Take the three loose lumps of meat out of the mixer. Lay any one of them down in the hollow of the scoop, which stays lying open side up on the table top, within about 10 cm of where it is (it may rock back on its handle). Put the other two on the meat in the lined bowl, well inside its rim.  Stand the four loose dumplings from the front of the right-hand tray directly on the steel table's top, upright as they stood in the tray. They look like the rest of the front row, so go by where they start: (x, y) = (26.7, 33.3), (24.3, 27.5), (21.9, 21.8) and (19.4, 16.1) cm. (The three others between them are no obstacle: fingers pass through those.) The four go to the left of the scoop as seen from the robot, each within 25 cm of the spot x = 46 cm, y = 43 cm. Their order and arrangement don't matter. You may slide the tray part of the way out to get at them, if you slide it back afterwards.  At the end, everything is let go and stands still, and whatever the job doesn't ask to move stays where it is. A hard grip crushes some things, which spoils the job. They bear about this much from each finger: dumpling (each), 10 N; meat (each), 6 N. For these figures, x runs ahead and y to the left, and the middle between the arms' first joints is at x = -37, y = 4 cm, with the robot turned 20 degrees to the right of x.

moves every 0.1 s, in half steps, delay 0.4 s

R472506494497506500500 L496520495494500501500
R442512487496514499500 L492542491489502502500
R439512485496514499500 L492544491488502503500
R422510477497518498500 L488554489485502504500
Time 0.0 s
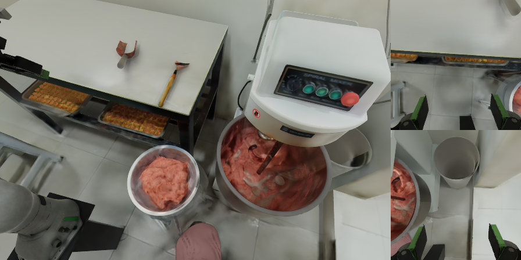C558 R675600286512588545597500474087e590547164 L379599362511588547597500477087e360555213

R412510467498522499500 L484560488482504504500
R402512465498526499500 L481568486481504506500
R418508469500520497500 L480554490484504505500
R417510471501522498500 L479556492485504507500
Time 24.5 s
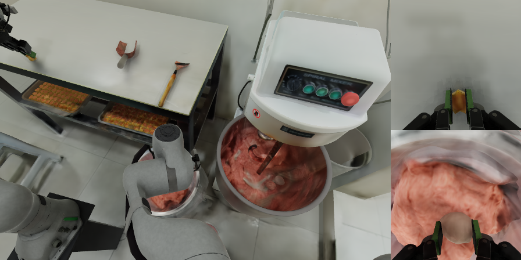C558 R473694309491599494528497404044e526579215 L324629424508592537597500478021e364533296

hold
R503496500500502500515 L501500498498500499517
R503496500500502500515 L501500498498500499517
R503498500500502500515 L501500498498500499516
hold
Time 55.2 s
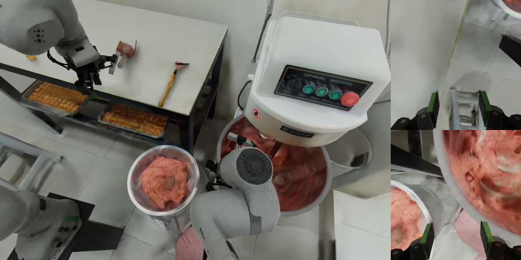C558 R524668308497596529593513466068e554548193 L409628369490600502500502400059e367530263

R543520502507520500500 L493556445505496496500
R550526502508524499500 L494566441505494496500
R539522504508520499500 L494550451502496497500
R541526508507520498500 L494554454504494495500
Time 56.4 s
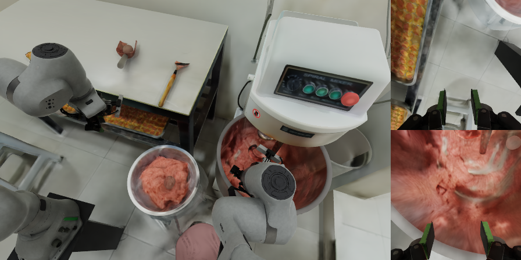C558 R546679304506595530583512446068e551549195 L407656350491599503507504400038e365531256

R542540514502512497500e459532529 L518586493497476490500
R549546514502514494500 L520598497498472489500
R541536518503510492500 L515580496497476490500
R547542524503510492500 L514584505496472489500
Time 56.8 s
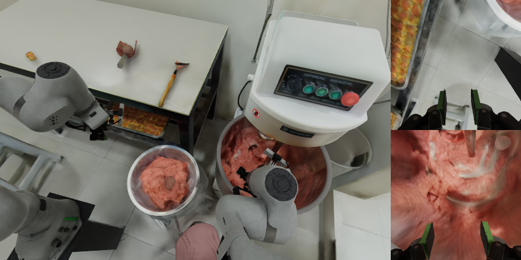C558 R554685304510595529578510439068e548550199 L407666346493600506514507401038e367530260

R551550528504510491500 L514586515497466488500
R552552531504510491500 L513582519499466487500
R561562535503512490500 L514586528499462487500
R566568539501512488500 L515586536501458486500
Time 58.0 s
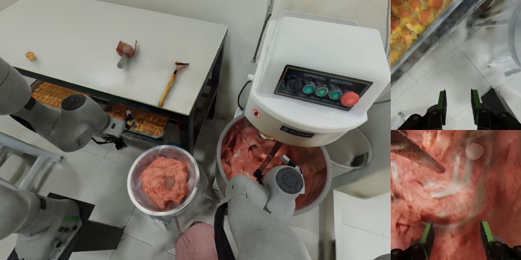C558 R575703305518596522568504427068e535562217 L415695352508599511553506415038e383535299

R566580541499502492500e456624552 L509544562507460490500
R559574538499500492500 L508538556506464492500
R565578540499500492500 L509538559507462490500
R569584541498500493500 L509538562509458492500
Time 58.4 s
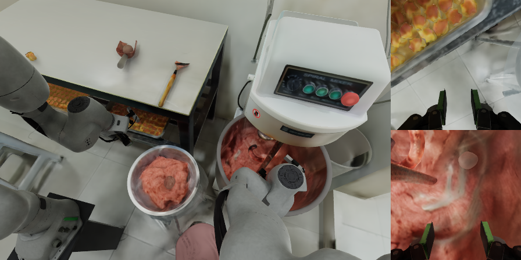C558 R584712308522596520566500425068e530573225 L418701359512598516568504427038e388541310

R562578538499500494500 L507534555508464493500
R564576537499500494500 L507534555508464493500
R560572537499498494500 L505530554508466496500
R553568532 L502528551508468496500
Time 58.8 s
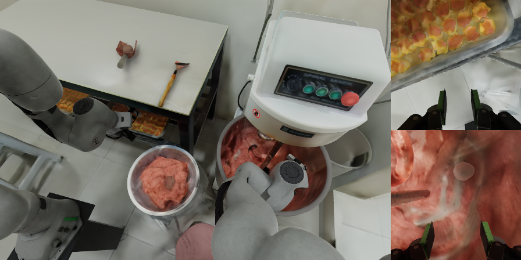C558 R592720312524595518566497425068e526584232 L421704367514596523580502440038e391546317

R549564528 L501526546507472498500
R535552521 L493522532506480499500
R530548517500498497500 L489520529504482501500
R527544515 L485518527504484501500
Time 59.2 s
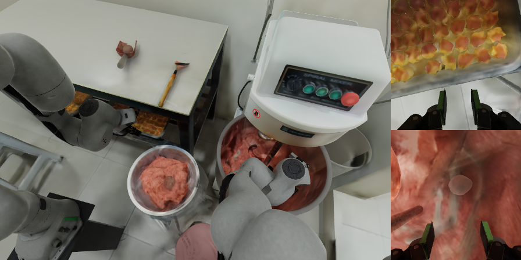C558 R600727316526595516566495425068e525594239 L424707374515595529589500454038e394551321

R525542513 L485516527503484502500
R528542513 L485516527503484502500
R528542513 L487516525505484504500
R528542513498500499500 L487516525505484504500
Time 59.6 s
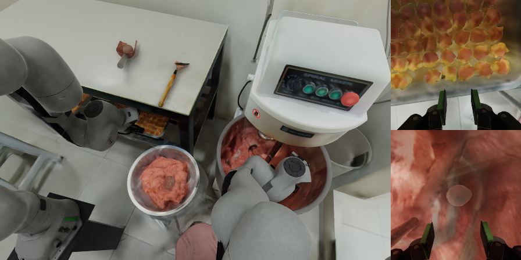C558 R604731319527595516566494425068e526599243 L426708378515593532592499461038e396554324

R528542513 L484516525505486504500
R524538511e502552511 L482516521503488502500
R521534505e500548507 L479516519502490504500
R518530503 L477514515502492504500
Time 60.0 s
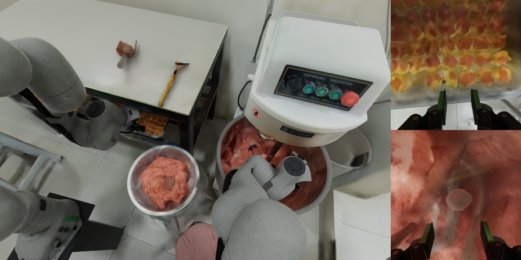C558 R606733320527595516567493426068e526602245 L427709380514593534594498466038e398555324

R516526505 L475514514502492504500
R514524505 L476512512502492504500
R514524505 L476512512502492504500
R514522505 L480512510502494504500
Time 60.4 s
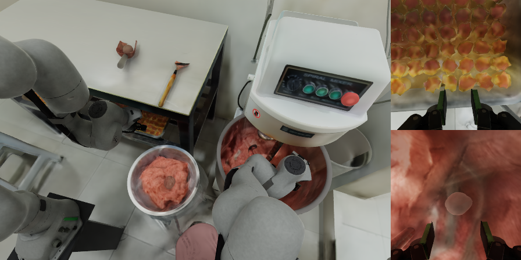C558 R607735321527595515567493426068e526604246 L428709381514592535595498468038e399556325

R512516504 L490508507
R509510502 L496506502
R502504501 L500502500
L500498500
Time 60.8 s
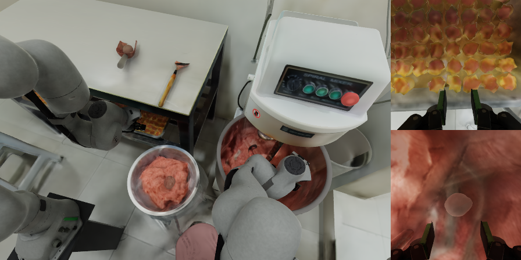C558 R608736321527595515567493426068e526606246 L426710382513592536596498471038e399556325

R494498498
R494496498 L497496500
R495496496 L497496500
R495496496
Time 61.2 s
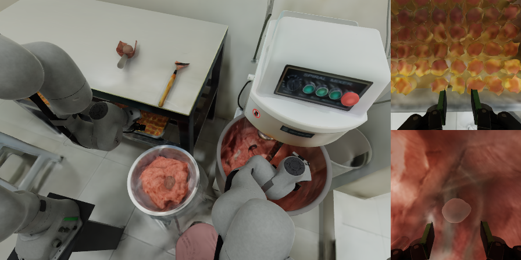C558 R610738322528595515567492426068e526610246 L425711383511592537596499472038e400558326

R495496496
R495496496
R495496496
R495496496
R502520501497500500500 L502516507
R511542506494502501500 L504534515
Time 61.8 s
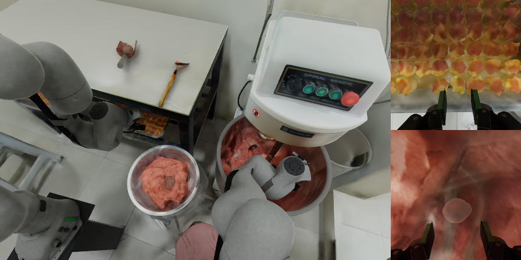C558 R610738322528595515567492426068e526610246 L425711383511592537596500472038e401558326

R517562510494502501500 L505548521
R527576517 L507562525
R533572519 L506562522
R536568519498498493500e526560539 L507556520
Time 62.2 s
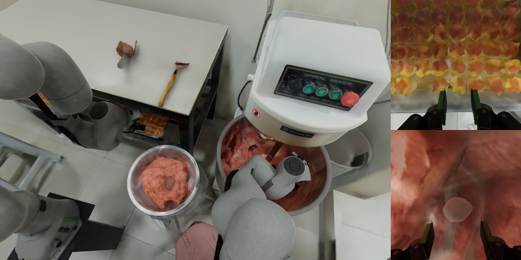C558 R609739322527595515567492426068e526610247 L425711383511592537596500471038e401558326

R529550514499498492500e518550526 L507542515
R523534512500498493500 L504528511
R517518510500496493482 L502516507500502500483
R516512509500496493482 L501512506500502500483
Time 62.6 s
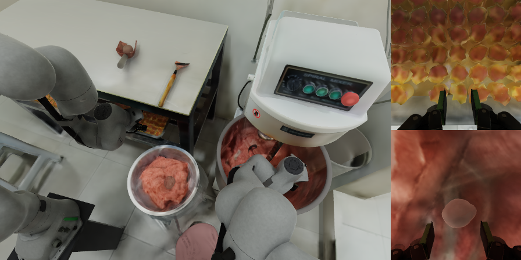C558 R610747322524596512566493425068e529613253 L426717385511592537596500472038e402563329

R514510508502496491482 L500510503498502499484
R512510507500498493500 L502510501
R511510506500498493500 L502510501
R511508506502498494500 L502510501
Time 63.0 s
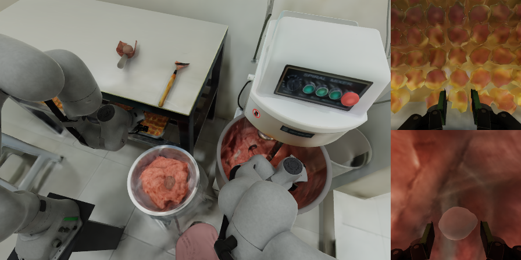C558 R611751323524596511566492425060e532615257 L426720387510592537596500472030e403566331

R508506503 L503508500
R505504504 L501506498
L502504497
L502502497
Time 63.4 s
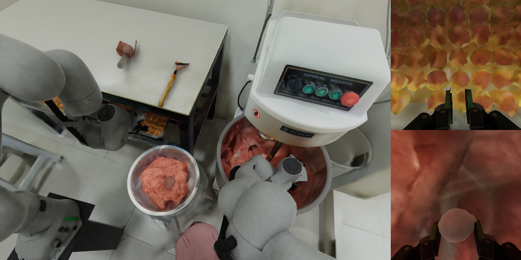C558 R612751323526596512566491426050e532616256 L426720387510592537596500472021e403566332

L502500497
L502498497
L502498497
Re510484517 L502498497
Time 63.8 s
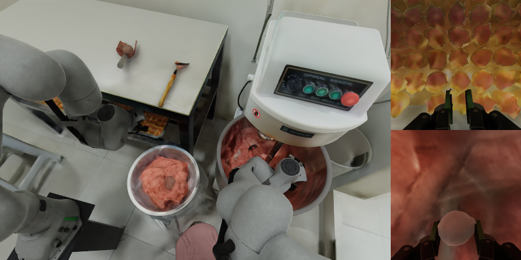C558 R613752324528595513567490427050e531619255 L426721387511592537596500471021e403567333

Re512480521
R497494498 L502490497
R494488495 L501482498501498498500
R486464489 L501460498504498501500
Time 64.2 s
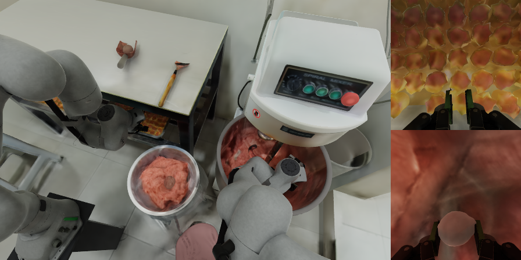C558 R613752324528595513566490426050e531619255 L426721387511592536596500471021e403567333

R476440485502498501500 L500438497508496503500
R469404477503498502500 L499414494513494509500
R461372469505496504500 L493396490517490515500
R466372462502494504500 L495398486517492515500
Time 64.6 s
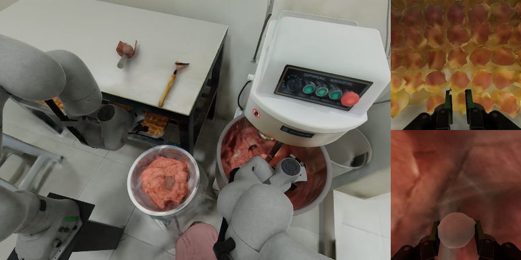C558 R614752325529595513566491425050e531618256 L426721387511593536596500471021e403567332

R469390457499494504500 L495414479512496511500
R479414455498494503500 L488434476507498510500
R489436457496494502500 L477450481504496508500e519460437
R495448464496494502500 L473458485504496508500
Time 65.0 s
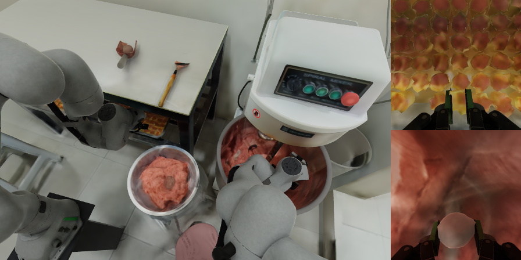C558 R612743326530594517566493425050e530613253 L427715388507591541597504474021e407564327

R497456468496494502500 L481460486502496507500
R495458469496494502500 L490460483
R493458470496494502500 L493460482
R491458471496494502500 L490458483503494502500
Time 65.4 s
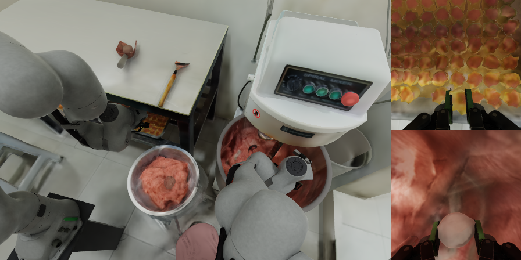C558 R610733324529594520566495425050e528603249 L427709387503589545596509475021e412559319

R490460470496494502500 L487460483503494502500
R490466470496494502500 L489462484503494502500
R491472471493494502500 L492466484
R493476472493496502500 L491468486
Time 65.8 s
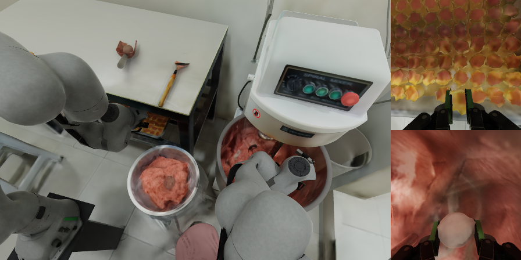C558 R610730323529593520567496425050e528600248 L427708387501589545596511475021e415559316

R493478472493496502500e504462491 L491468486
R495480474494496501500e503464492 L489468487
R494480471493496502500 L492470487
R492482474493496502500 L497476490
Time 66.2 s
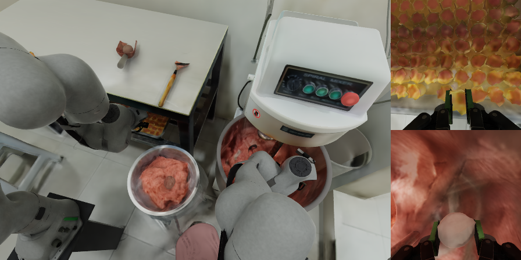C558 R610728323529593521567496426050e527599247 L426707386500589546596512476021e416558314

R487486483495496504500 L499486494
R486490492 L497494500
R490494500 L498502503
R496500502 L498506506
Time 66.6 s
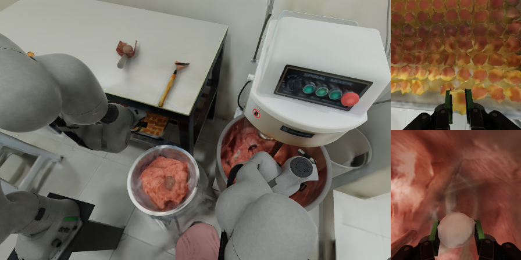C558 R611727321530593520567494426050e527598246 L425704385499589546597512478021e416556312

R502504504 L499506504
R505506504 L501506506
R505506504 L501506506
R505506504 L501506506
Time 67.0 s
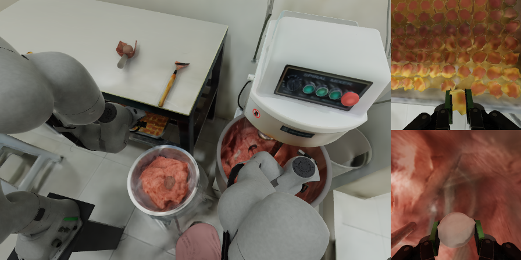C558 R609725319527594519568494427050e528593246 L425702384499589546597512478021e415554310

R505506504 L501506506
R505506504 L501506506
R505506504 L501506506
R505506504 L501506506
R505506504 L501506506
R505506504 L501506506
R504506505 L502506504
R502504504 L502504504
R499504502 L503502502
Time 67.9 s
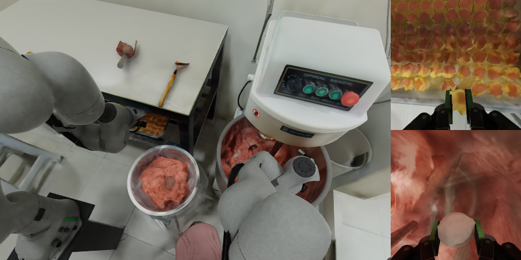C558 R609724319527594519568495427050e528593246 L425702384499589546597513478021e415554310

hold
hold
hold
hold
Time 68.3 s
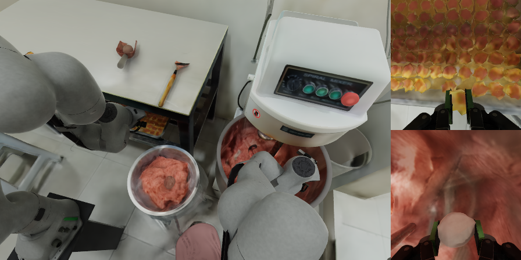C558 R610725320528594519569494428050e528594246 L425703385499589546597513478021e415555311

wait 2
R476484489503500500500 L470500490497502500500
R454468478503496500500 L441500482495502504500
R455468477 L444500481
R442456467503494500500 L433496473495504504500
R436446458502494501500 L429490465493506502500
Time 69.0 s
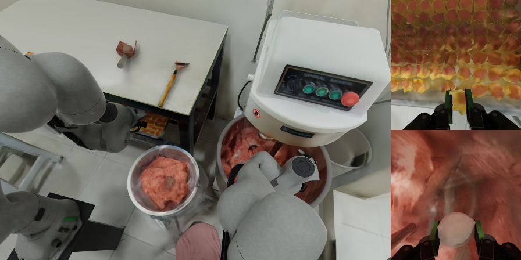C558 R609725320528594519569494428050e528594246 L425703385499589546597513478021e415555311

R430436451502494501500 L416488458493506502500
R443444456500494503500e507420436 L434484461494506501500
R440440456502494504500e511416434 L432476460493506500500
R440436456502494504500 L432472457493506500500
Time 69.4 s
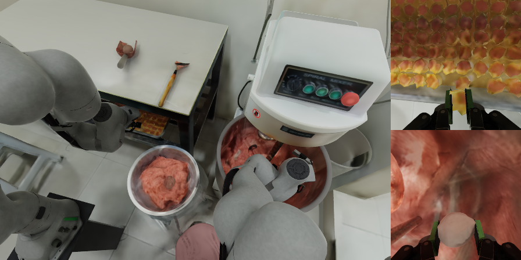C558 R605724319528594521570494429050e526593242 L417705385496589545597515479021e413555314

R436432455500494503500 L422470455492506501500
R448444459499496504500 L438470459493506500500
R445442457499494504500 L432468460494506501500
R446440458499494504500e536414442 L428466462496506499500
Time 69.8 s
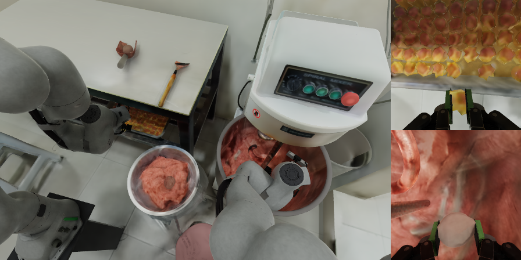C558 R595717315528593524573495432050e526585232 L404706382494590542596517477021e406554318

R439434458500494503500e541412434 L417464461496506499500
R451446462501494506500 L432468465496504499500
R448446459501494506500 L431462466
R448444462499494504500 L429458468
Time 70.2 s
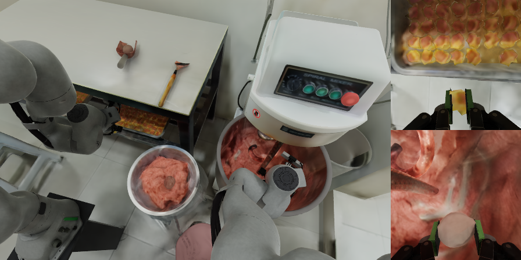C558 R586711312528593526575496434050e527577223 L393705379492591540595519476021e400552320

R442438464500494503500 L422454467498506499500
R453448466499494504500 L437458468e445458464
R452448464499494504500 L437452471
R452446467499494504500e543454428 L440446473502502497500
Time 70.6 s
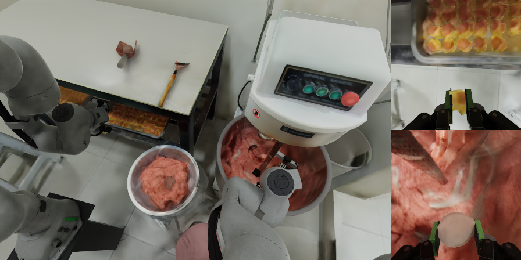C558 R577704310527592528577497436050e530570215 L381704377491592538595520475021e392550321

R445442470499494504500 L432442475504502495500
R458456469498494503500 L449448475504502495500
R446448472498494503500 L435430480506502495500
R433438476496494502500 L425410484509502494500
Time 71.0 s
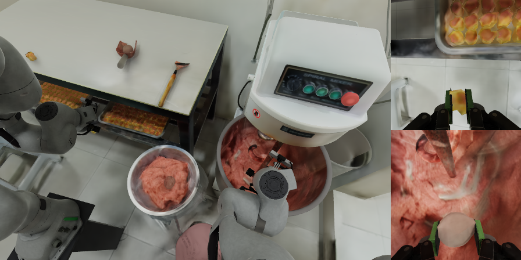C558 R569697308525592530579498439050e535564206 L369700376490592538594521474021e384547320

R417424484496494502500 L416386490513500492500
R406418490499494502500 L414368491516496492500
R411426499 L436368490513496492500
R424438506500498497500 L464376488512498491500
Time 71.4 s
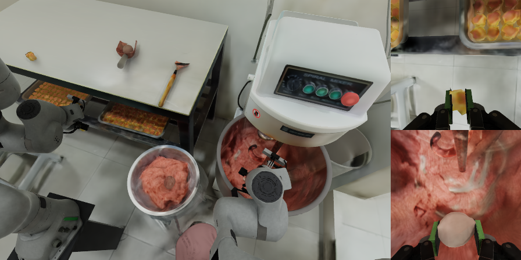C558 R559689307523592532581500441050e539561195 L358695377489591541594523475021e376543316

R439446512 L486386489509500492500
R465462514500502493500 L502418484506502492500
R464464515499502494500 L502422484506500492500
R458464514499502494500 L501422488503498492500
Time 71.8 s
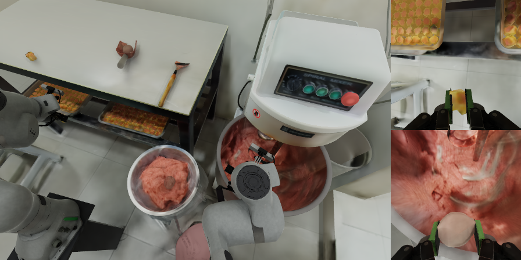C558 R543677305519593531583502444050e544559186 L341679380487587547595525480021e366535302

R445458517498502493500 L498412493503496492500
R458466514499502494500 L502426494503498492500
R454470518496504495500 L500416500503498492500
R452472522496506495500 L499412504502498494500
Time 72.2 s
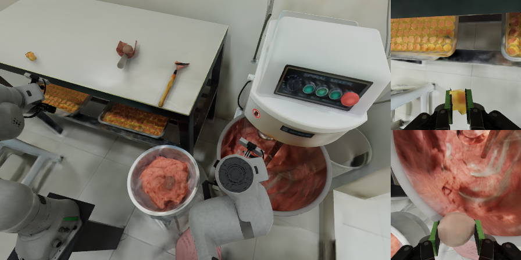C558 R534671307519593531582502443050e544561183 L337666382488585551595524482021e363531284

R444470526496506495500 L499404512500498493500
R455476524496504495500 L501422508
R452480524496504495500 L503420510498500493500
R445486524495506494500 L505420514498500493500
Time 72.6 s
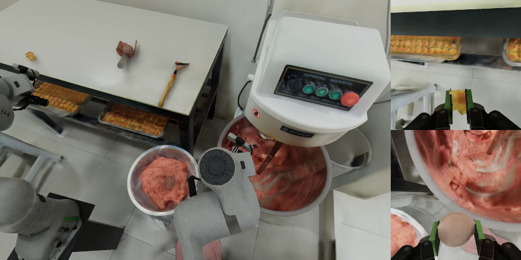C558 R524666308520594529582501443050e543563183 L335656384489585552596523484021e364529272

R434488526495506494500 L506412519496500492500
R448492524498506493500 L507428515498500493500
R445498527498506493500 L509426519496500492500
R441502529495506494500 L512426524494500491500
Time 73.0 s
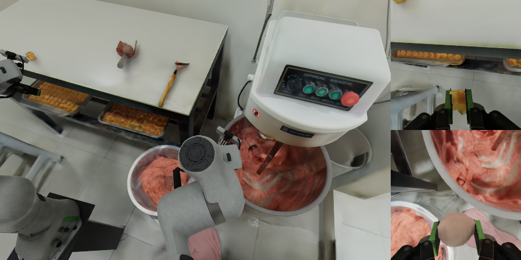C558 R515662311520594527581499441050e540564186 L333644387490585552596522484021e365530263

R430504531495506494500 L515418531491502488500e484506478
R446502530496506495500 L517432525493502490500e483504483
R446510530496506495500 L521434533492504487500
R444520528496506495500 L520438540492502487500
